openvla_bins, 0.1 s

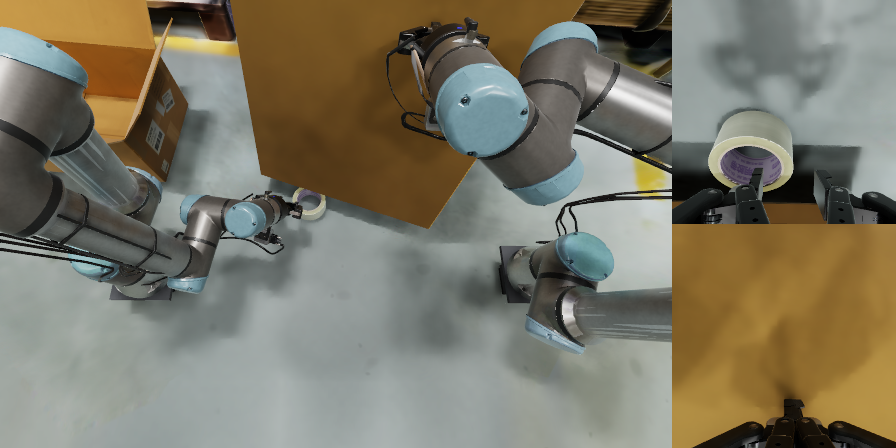R 156 -304 553, 6 -67 74, -100 -7 3, 0. L -144 -63 1045, 17 -19 97, -94 -32 10, 46. Camera 1079, 1 -33 -94

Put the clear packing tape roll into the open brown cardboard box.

128 127 128 128 128 128 0 128 128 128 128 128 128 134
